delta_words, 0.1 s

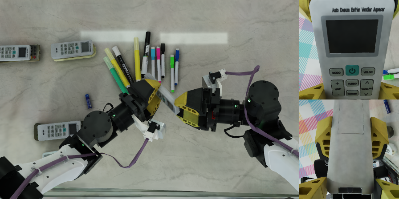R 62 680 115, -98 14 11, 10 94 -32, 44. L 8 702 162, 77 13 63, 10 94 -32, 44. Camera 847, -1 98 20, 100 1 0

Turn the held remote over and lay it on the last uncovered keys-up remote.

R close 7 L close 9
